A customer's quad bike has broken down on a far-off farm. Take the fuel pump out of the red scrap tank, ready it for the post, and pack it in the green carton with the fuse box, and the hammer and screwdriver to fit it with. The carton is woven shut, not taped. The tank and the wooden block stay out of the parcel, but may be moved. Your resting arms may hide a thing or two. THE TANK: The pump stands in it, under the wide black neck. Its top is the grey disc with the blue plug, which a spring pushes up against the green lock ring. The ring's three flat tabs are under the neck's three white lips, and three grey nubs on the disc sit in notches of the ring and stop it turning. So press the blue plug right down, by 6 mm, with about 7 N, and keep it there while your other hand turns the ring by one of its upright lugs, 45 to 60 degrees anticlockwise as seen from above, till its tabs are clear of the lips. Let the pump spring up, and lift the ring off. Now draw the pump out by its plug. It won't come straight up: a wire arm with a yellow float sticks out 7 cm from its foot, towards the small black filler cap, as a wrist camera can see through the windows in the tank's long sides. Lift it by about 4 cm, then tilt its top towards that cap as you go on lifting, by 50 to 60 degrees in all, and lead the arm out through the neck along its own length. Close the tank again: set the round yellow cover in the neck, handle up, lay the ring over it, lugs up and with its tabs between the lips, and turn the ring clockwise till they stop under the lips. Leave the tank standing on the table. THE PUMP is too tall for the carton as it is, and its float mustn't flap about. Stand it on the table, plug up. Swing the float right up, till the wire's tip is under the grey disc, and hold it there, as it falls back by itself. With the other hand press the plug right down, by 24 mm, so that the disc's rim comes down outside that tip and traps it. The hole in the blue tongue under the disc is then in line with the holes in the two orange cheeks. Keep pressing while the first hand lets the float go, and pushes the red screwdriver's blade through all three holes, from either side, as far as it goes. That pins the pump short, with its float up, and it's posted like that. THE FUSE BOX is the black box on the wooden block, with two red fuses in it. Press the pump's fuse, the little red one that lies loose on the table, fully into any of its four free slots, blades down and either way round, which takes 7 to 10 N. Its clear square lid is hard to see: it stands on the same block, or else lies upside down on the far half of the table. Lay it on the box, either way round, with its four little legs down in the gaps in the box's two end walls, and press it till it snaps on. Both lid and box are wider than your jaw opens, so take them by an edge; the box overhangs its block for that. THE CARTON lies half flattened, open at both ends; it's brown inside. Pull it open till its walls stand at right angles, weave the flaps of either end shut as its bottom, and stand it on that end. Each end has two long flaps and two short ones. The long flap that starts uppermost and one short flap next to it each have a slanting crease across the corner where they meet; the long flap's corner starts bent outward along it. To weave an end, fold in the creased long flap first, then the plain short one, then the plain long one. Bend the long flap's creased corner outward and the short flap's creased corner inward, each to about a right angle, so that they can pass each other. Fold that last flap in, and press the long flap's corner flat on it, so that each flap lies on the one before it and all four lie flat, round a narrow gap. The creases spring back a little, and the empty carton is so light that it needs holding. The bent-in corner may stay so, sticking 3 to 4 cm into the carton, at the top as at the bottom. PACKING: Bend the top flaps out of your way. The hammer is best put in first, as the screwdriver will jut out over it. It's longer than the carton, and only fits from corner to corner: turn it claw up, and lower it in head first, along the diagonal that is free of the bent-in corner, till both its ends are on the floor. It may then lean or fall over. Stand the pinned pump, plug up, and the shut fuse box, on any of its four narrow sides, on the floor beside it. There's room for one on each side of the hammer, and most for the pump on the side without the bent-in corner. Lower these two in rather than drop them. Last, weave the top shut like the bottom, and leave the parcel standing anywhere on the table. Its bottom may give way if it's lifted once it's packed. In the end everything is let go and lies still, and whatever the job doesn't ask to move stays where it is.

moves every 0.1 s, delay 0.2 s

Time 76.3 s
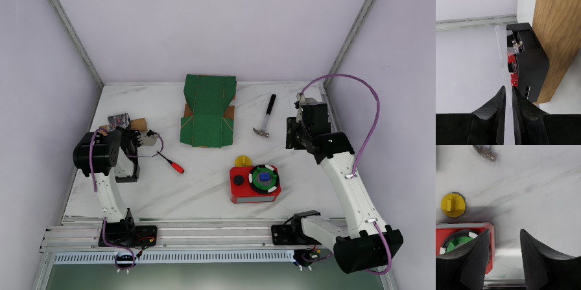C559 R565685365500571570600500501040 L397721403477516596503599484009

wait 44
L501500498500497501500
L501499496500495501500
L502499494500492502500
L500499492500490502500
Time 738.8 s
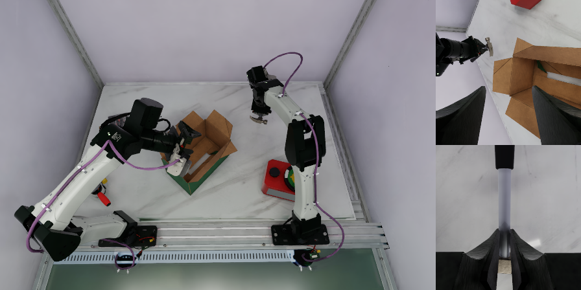C559 R547715419523584550595492470014 L484666348584554507457573447059

R483407476509487513490 L503498501
R478401468509483516490 L506496501
R472401459509478519490 L508493501
R468404452508475521490 L510491502
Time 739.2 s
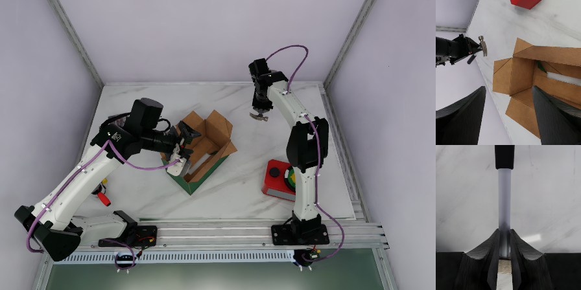C559 R545705414515587547597497476014 L484666348584555507457573447059

R464412446507472523490 L510487504
R461420442506470524490 L509487505
R458428439505469525490 L507489505500497500500
R457434436505468526490 L503493504499497500500
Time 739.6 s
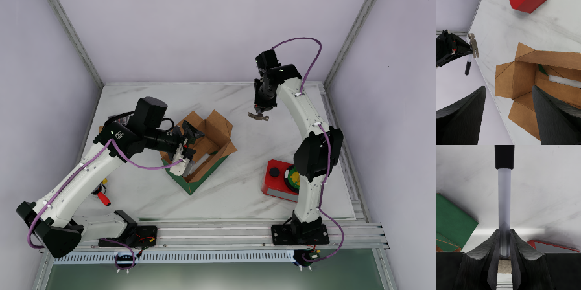C559 R538689401492589545599512494014 L487664348584555505455573449059

R456442432504467528490 L501495503499497500500
R456450429503466529490 L500496503499497500500
R456458427503466530490 L500496503
R454462427503465531490 L500496503
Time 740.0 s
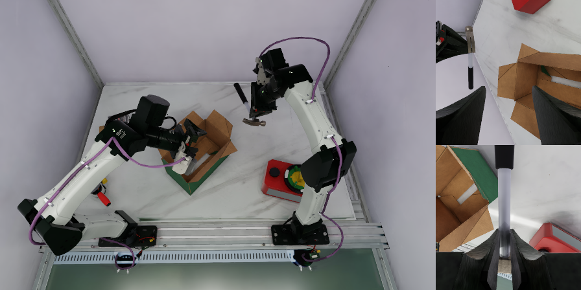C559 R529678385465587536593531518014 L488663348584555506455573448059

R454468429504466532490 L500496503
R454470434506467534490 L500495503
R457477441507470534490 L501496502
R459482445508472534490 L500498501
